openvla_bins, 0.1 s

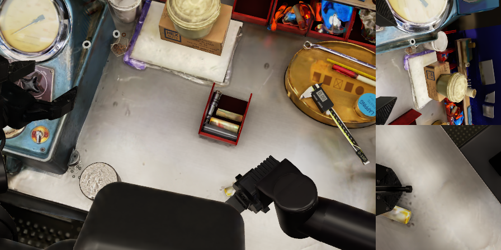R 143 183 1139, 0 29 96, -63 -74 23, 8. L -263 -102 960, 46 -46 76, 84 50 -20, 103. Camera 1156, 0 -30 -95

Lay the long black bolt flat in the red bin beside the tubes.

127 122 119 128 128 130 0 128 128 128 128 128 128 255
